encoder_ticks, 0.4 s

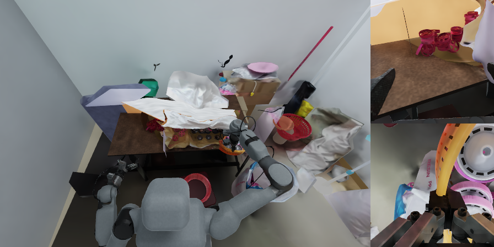R joints 72 34 -107 85 17 -32 -88, 474 -422 195, -2 -18 -98, 98 -22 2, 3. L joints 97 -64 -72 -135 -38 32 25, 423 341 212, 95 -22 -24, -23 -97 -2, 100. Camera -77 -66 1216, 63 1 -78, 1 -100 -1
2868,2435,827,3018,2242,1678,1052,3,3153,1315,1230,514,1613,2416,2333,100

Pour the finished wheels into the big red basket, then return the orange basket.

2945,2463,774,3123,2307,1625,1061,0,3153,1315,1230,514,1613,2416,2333,100
